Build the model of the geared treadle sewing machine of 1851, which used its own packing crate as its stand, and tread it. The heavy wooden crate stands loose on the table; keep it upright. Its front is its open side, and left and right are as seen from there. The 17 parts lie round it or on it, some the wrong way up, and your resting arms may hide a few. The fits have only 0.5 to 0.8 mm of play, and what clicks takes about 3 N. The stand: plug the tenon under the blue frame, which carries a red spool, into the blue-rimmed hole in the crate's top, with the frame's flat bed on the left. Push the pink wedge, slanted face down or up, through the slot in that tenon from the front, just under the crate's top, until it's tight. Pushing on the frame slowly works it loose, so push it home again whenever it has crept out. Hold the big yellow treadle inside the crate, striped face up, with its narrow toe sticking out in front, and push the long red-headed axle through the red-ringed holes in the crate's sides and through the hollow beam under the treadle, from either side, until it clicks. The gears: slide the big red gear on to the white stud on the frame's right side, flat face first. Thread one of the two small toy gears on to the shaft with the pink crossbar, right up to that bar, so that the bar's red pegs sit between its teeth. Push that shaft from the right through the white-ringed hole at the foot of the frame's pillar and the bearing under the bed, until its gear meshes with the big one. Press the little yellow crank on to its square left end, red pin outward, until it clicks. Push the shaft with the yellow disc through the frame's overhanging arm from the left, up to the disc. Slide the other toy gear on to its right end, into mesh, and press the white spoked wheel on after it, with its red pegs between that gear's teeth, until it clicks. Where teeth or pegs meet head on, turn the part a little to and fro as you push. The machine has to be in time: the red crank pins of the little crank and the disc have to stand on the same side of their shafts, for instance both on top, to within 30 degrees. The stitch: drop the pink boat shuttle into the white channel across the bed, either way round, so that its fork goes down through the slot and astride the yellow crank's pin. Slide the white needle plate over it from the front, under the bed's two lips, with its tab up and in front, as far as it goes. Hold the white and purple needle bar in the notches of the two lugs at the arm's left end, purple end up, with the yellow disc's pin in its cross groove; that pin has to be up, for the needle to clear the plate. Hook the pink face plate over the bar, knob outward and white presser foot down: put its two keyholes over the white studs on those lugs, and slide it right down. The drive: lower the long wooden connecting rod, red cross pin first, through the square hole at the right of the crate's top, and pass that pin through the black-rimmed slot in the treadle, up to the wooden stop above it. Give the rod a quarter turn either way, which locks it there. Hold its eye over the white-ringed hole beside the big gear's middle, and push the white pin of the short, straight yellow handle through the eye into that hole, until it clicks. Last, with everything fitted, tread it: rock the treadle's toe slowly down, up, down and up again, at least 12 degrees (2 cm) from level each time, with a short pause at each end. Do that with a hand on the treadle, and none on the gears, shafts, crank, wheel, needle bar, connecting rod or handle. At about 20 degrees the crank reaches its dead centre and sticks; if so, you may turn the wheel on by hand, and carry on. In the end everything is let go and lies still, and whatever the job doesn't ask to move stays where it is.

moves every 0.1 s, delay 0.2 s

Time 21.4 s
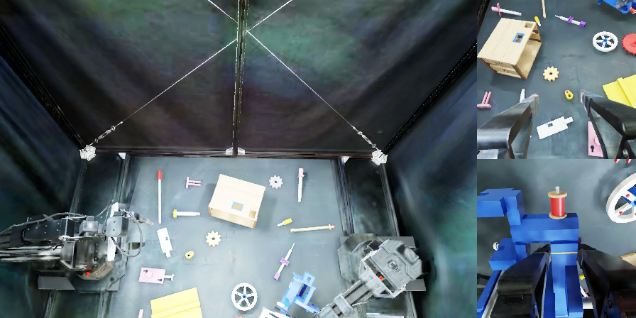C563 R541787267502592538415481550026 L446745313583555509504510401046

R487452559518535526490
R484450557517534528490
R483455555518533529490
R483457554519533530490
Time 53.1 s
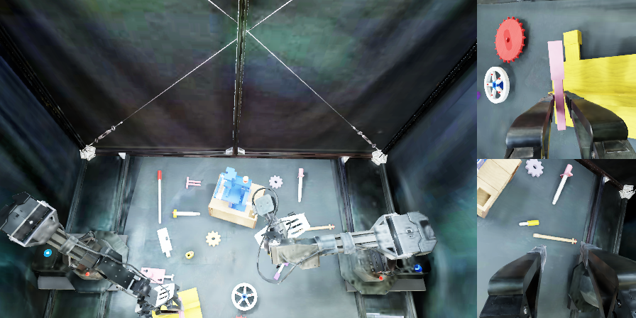C563 R547746326526577558582451528037 L467789265562571466421557476009

R529508484471480499500 L553484538507478478492
R536507481464475502500 L563479548509476472492
R532508478466473508500 L560474554513477470492
R529509476467472512500 L558471559516477468492
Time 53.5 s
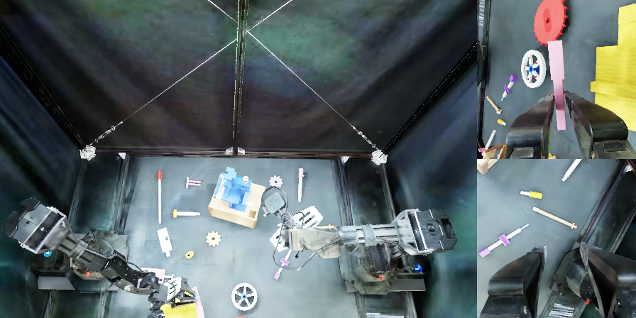C563 R555747322519590540573460555037 L480787274580558482440575474009

R522509475471470518500 L550469560520477468492
R517508476475471523500 L542469560523476468492
R508505478482473530500 L530472551520479473492
R502502480487475534500 L520476542517483477492
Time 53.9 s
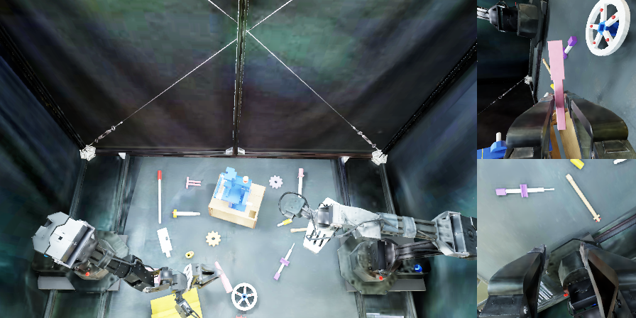C563 R566749315495600506548497588037 L498780293595526515476596483009

R495499486496478538500 L511484525510490486492
R491497493502482540500 L506488513504495492492
R488495502510488539500 L504492504500498496492
R488493511514494537500 L503492502499499496492
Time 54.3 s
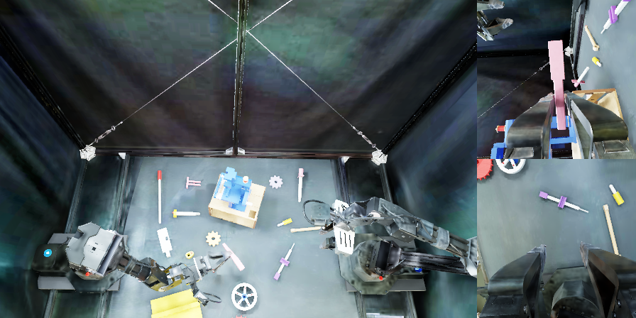C563 R568748310456589487510519598037 L504775306594502534498600500009

R489493515516499531500 L503493502499499496492
R491494519515503526500 L503493502499499497492
R491500508506500512500 L502495502
R491505499498496499500 L502496501
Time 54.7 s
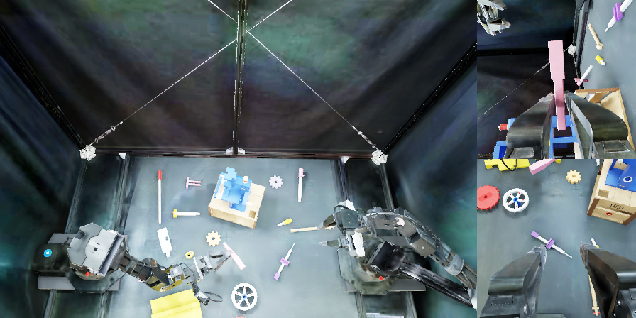C563 R566745313422563498495497600037 L504774306594500535500600501009

R493517484489490481500 L501497501
R494526477484487467500 L500497501
R496528477488487458500 L500498501
R498529483494490454500 L500498501
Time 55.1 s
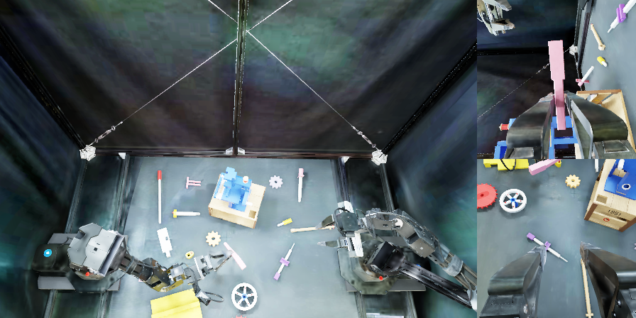C563 R565748312427568493489498599037 L505773306594499535501600501009

R496527491504494454500 L500498501
R494526497511496455500
R486522501522498460500
R479519503529499465500
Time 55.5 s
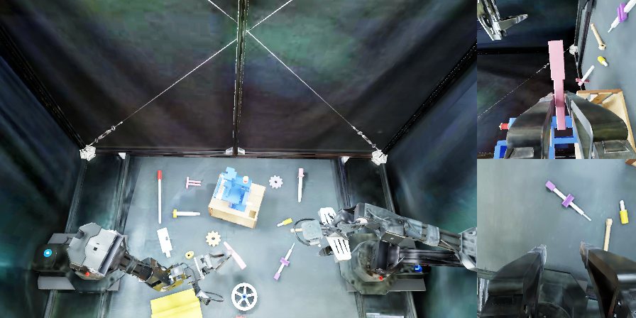C563 R566757307474596486483510598037 L505773306593499535501600500009

R470515501537499473500
R463512501541500480500
R455510495545498489500
R451509492547496496500
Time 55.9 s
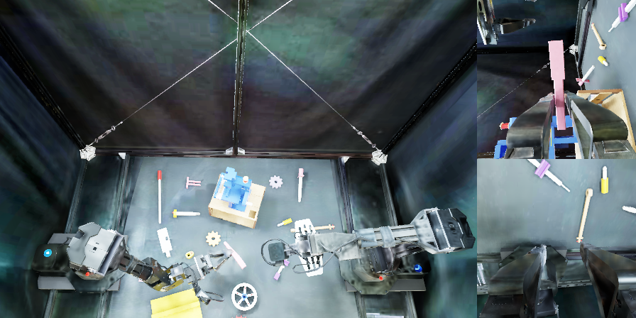C563 R559763308514596523483479596037 L505773307593499536501600500009

R446509485547493503500
R444510481546490508500
R443512476544487513500
R443513471542484516500
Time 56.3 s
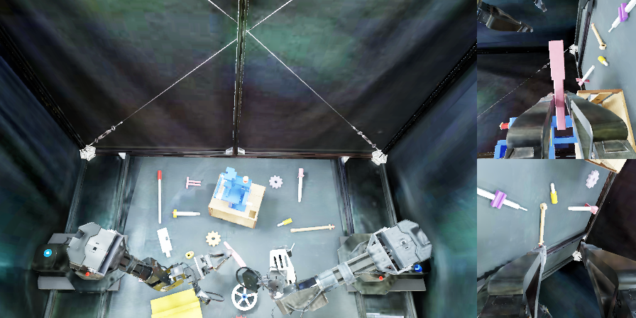C563 R542765305514568572478431569037 L505773307593499536501600500009

R446514465538480519500
R448515461535477521500
R456515474527479517500 L498503497500501501492
R464514489520483513500 L495506494501502502492
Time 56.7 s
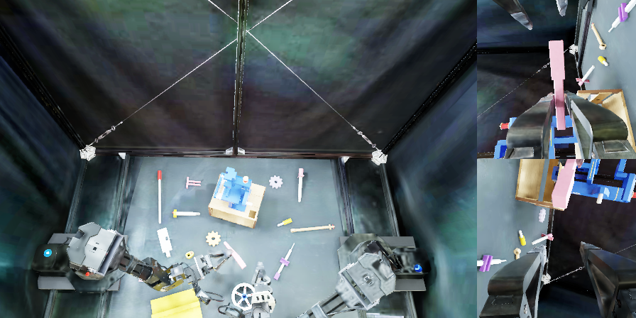C563 R523770294486525596487404524037 L505773307593499536501600500009

R479508500511491507500 L496505494
R490504503504497504500 L496505495
R497501502 L497504496
L497504496
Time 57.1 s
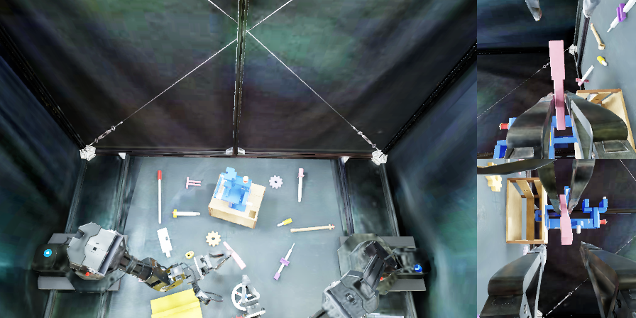C563 R513774289467502594497400501037 L504773306594499535501600500009

L497504496
L497503496
L498503497
L498502499
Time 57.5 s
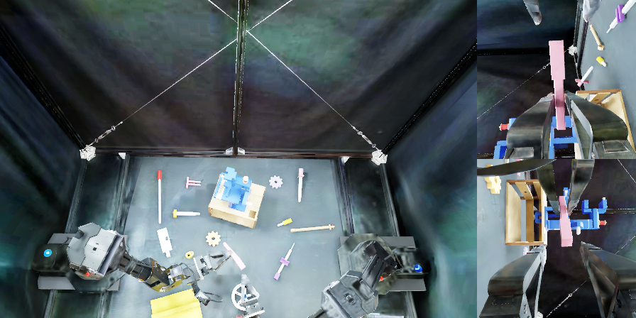C563 R512774289466501594498400500037 L504774306594499535500600501009

L499502500
hold
hold
hold
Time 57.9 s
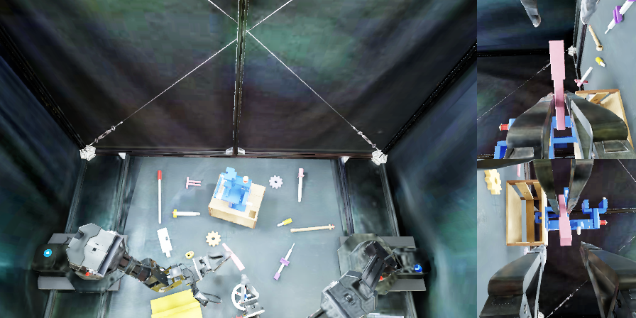C563 R512774289467501594499400501037 L504774305594500534500600501009

R498495508500499500500
R496492515500498501500
R497490517
R497489517
R498491513498499501500
R498493512
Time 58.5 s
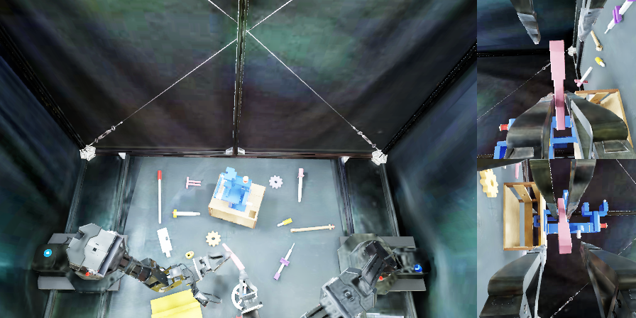C563 R511774293466500594499400500037 L504774305594500534500600501009

R499494507
R500495506
R500496506500499500500
R499497507
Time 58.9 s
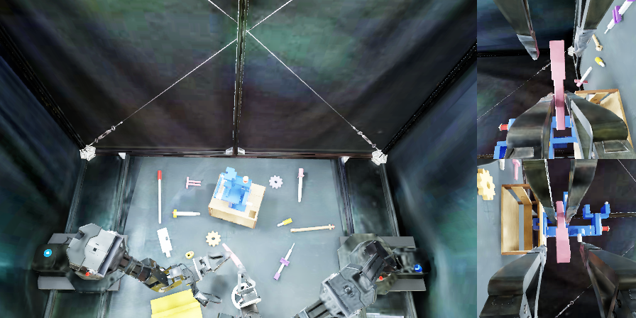C563 R509774297465501594499400501037 L504774305594500534500600501009

R499498509
R500498507
R501497505
R502496502
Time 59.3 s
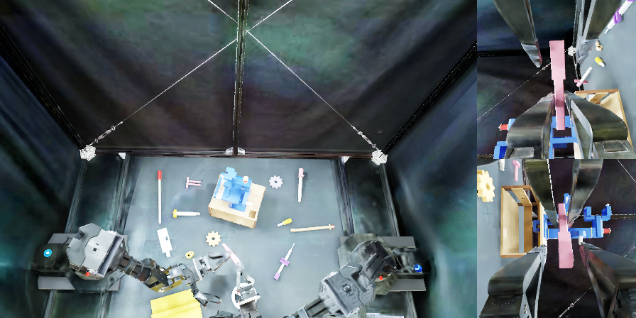C563 R509774299464501593499400500037 L504774305594500534500600501009

R502496501
R502496500
R501496500
R501496500
R501497501
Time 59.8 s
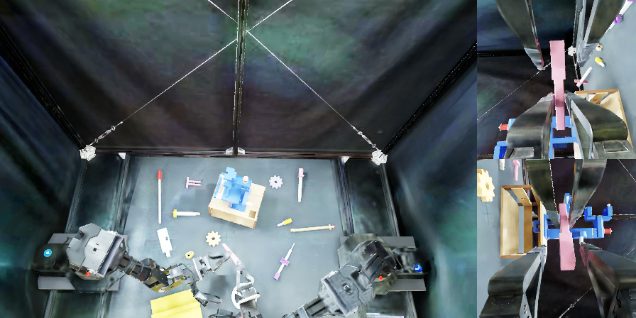C563 R509774299464501593499400500037 L504774305594500534500600501009

R501498501
hold
hold
hold
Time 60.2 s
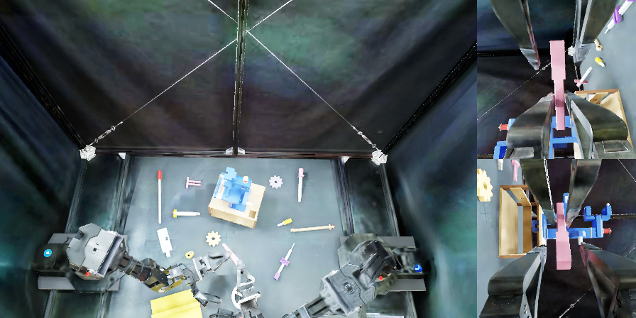C563 R509773300464501593499400501037 L504774305594500534500600501009

R500500500500500499469
R500500499500500499469
R500500500500500500482
R500500499501500500494
R500500500501500500494
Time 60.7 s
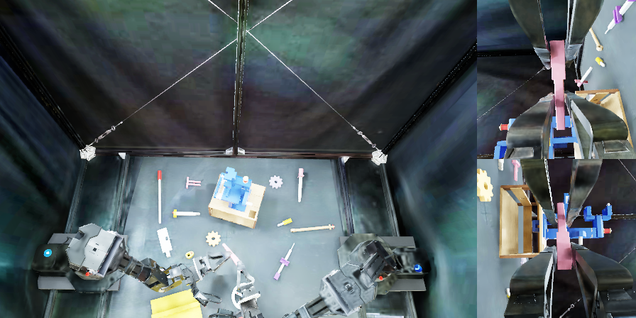C563 R509773300464501593499400501013 L504774305594500534500600501009

R500499500501500500494
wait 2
L500500497500501500515
L500500492500502500515
L491500491499502500511
L485500490
L481498492
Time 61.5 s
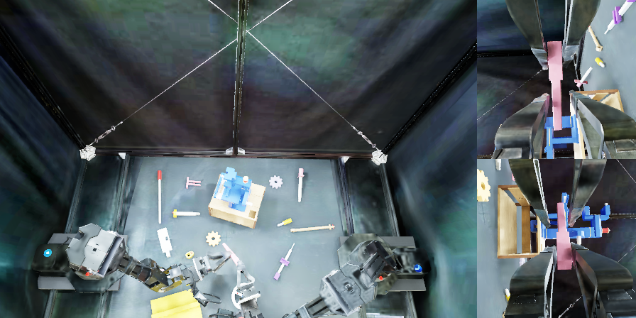C563 R509773300464500593499400500013 L503774305594500534500600501022

L483496494
L489495496
L491496497
L490497498
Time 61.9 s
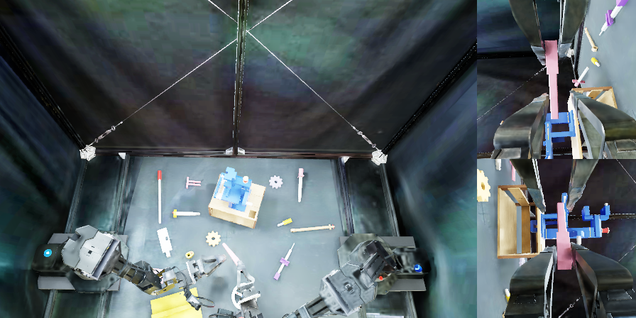C563 R509773300464500593499400500013 L499775302595501532499600501023

L489497497
L489497497500500499500
L490497498
L491498497
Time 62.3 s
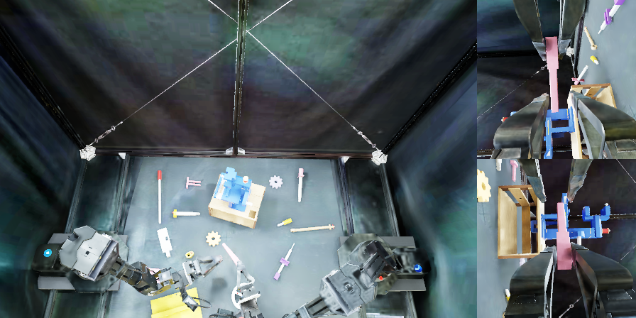C563 R509773300464500593499400500013 L496775302594501533499600501023

L493498498
L495497498
L497497499
L498497499
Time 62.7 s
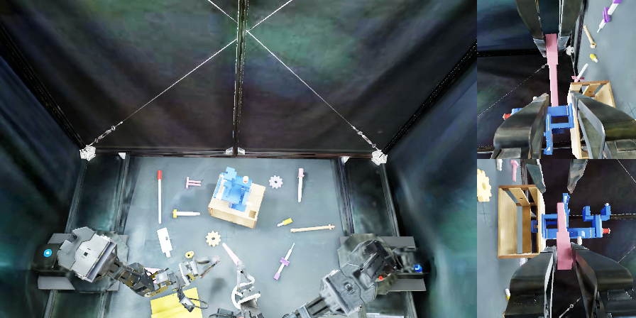C563 R509773300464501593499400500013 L494775301594501533499600501023

L498497499
L498497499
L498498499
hold
hold
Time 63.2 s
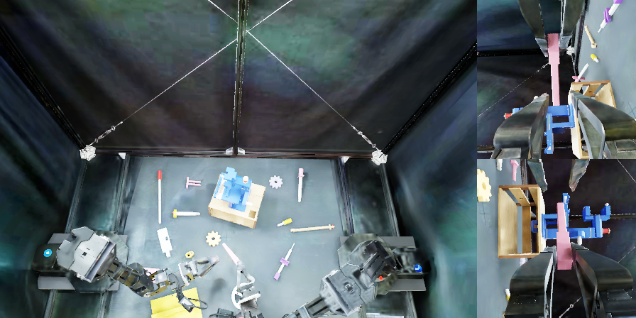C563 R509773300464501593499400500013 L493774301594500533500600501023

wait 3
R496505500496506511490 L491494511486498504500
R493509501492512521490 L481488522472497507500
R489510506489516532490 L474481522460498507500
R488509512488519537490 L472477519455500506500
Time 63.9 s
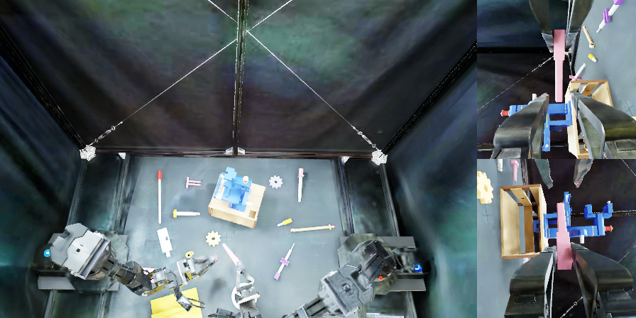C563 R508775299467501594506400503013 L491773302594505533498600491023

R487510515488520540490 L473471504455506504500
R488510517489521541490 L475467491456511501500
R489511518491521541490 L473457480456515499500
R489512518493522541490 L471448475458517498500
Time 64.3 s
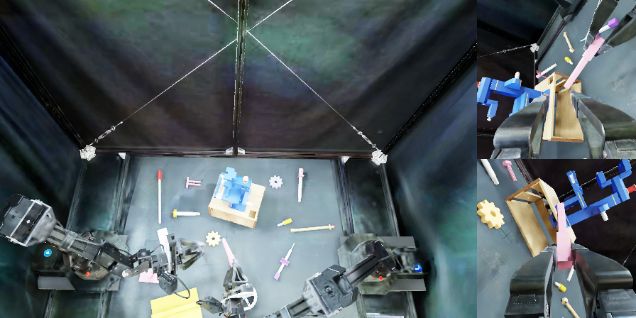C563 R504779303487505599550414511013 L482762306595525521493579440023

R491512519494522541490 L473454480467515500500
R494506513496515526490 L478470490479509503500
R497501506498507512490 L484486502489501506500
R498498500499502504490 L491495505497496506500
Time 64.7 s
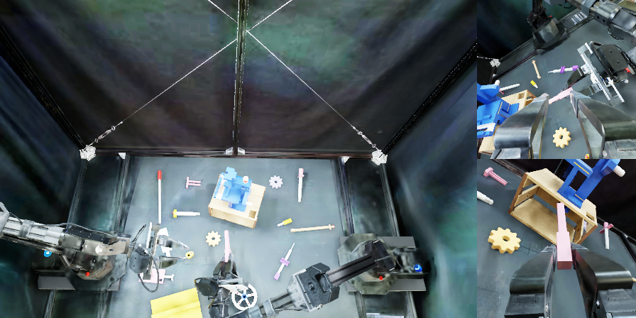C563 R501784309509513599585448499013 L471747299596526492481542411023

R496502505499508517490 L474486508492496511500
R496508513499516529490 L457487523489487517500
R496511520499520535490 L446493542489477522500
R499507528499519531490 L455501542494476519500
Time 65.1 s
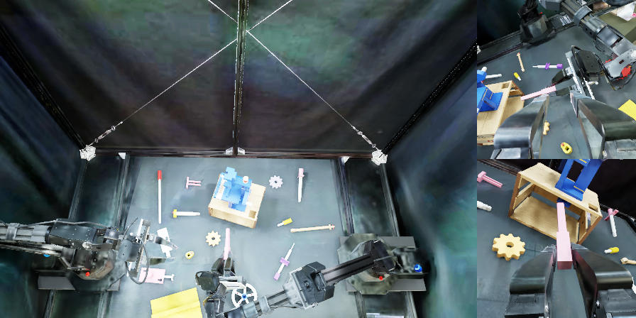C563 R500786310515516598592462492013 L462744299593534488480522405023

R500503530500515526490 L465505535496478515500
R500499519500508516490 L483502519499488508500
R498497508499503508490 L495498509501496504500
R498495500499500503490 L502495504
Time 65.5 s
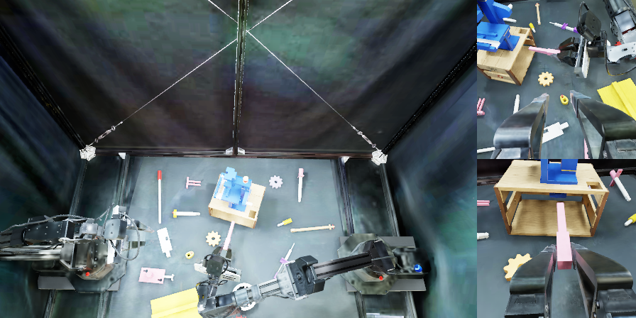C563 R500790319528524593596495473013 L446746311585552507503508400023

R498493497 L503494503
R498493498 L504494503
R498493497 L504494503
R498494498 L504497502
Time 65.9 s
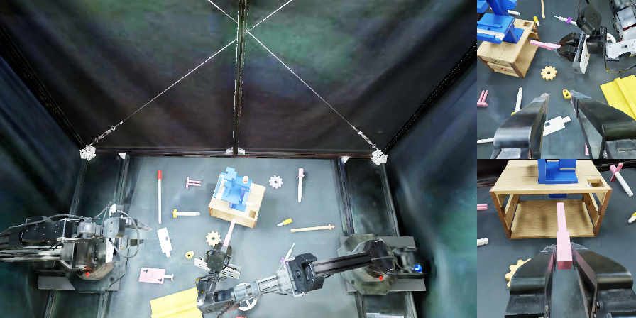C563 R500791321529525592596498471013 L445746312584553508505508400023

R498494498 L502499502
R499493499
R499494499
R499497500
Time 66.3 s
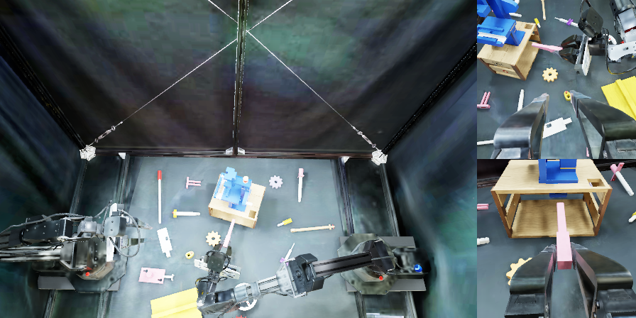C563 R500790320528525593596498471013 L445745312584553509505509401023

hold
hold
R501499506
R503498510501500501490
R503498510
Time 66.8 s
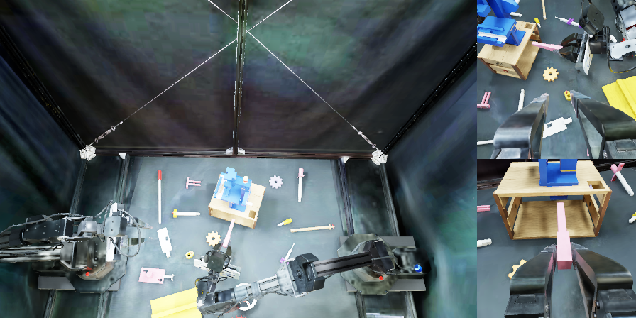C563 R500789320528526593596499471013 L445745312584554509505509401023

R504499510
R504500512
R504500513501500501490
R503500512
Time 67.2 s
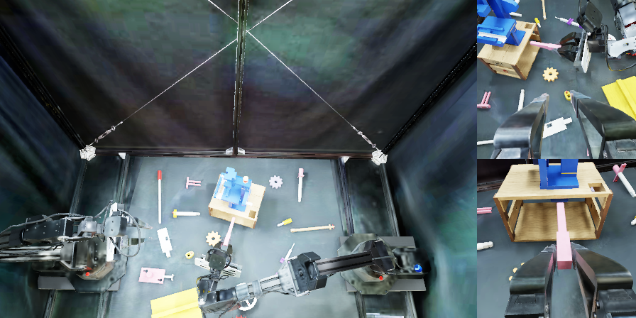C563 R500789322527526593596500472013 L445745312584554509505509401023

R503499512
R504500512
R504500510
R502500507
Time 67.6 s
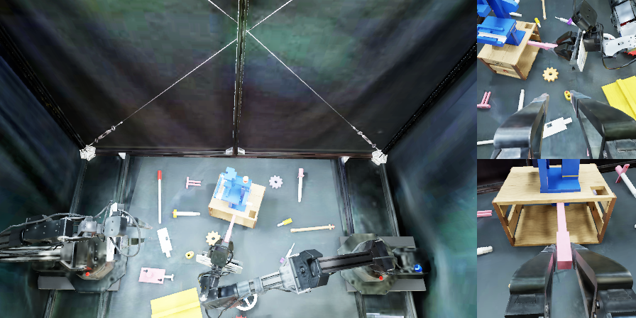C563 R501789325526526593596502473013 L445745312584554509505509401023

R501500505
R502501504
R502501504
R501500504
R501500504
R501500503
R501500502
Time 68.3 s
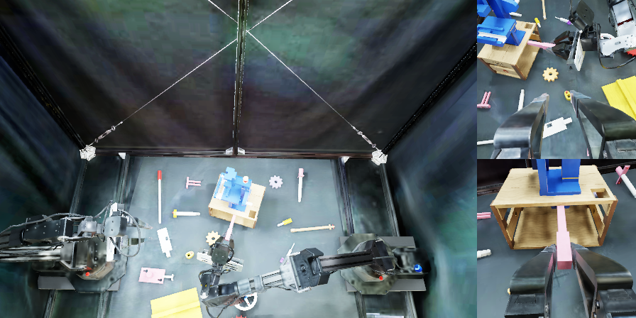C563 R502789326526526593596502473013 L445745312584554509505509401023

hold
hold
hold
hold
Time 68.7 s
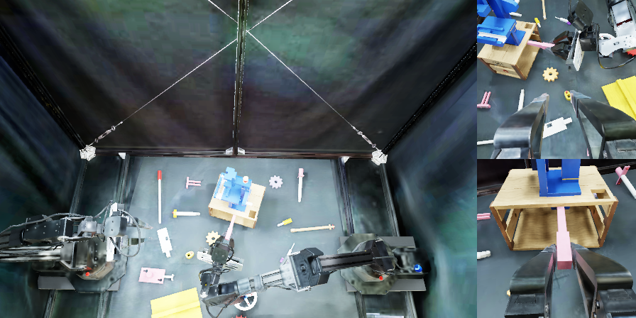C563 R502789327526525593596501473013 L445745312584554509505509401023

hold
R501501502
R501501503
R502502505
R501501504
R500501503
R500500502
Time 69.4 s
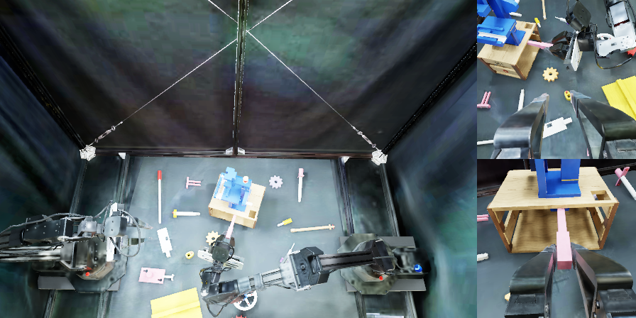C563 R502789328527525593596501472013 L445745312584554509505509401023

R501500503
R502499505
R502500507
R502500508
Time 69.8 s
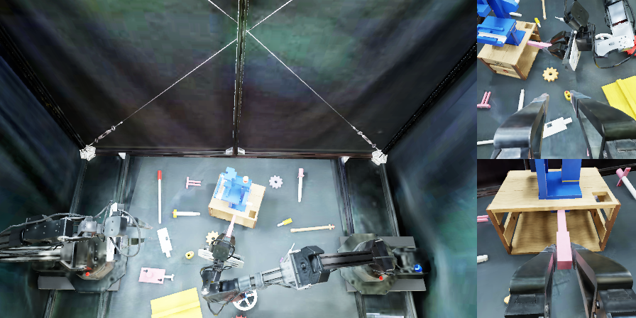C563 R503789329526525593596501473013 L445745312584554509505509401023

R502500507
R502500507
R502500506
R502500506
